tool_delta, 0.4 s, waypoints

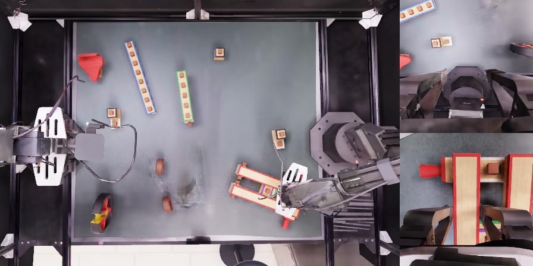R 275 806 -136, 22 97 -9, -35 -1 -94, 31. L -283 582 -4, 1 100 0, 0 0 -100, 54. Camera 846, 1 100 4, 100 -1 0

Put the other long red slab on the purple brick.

R499501502500500500517 L502498502500499499500
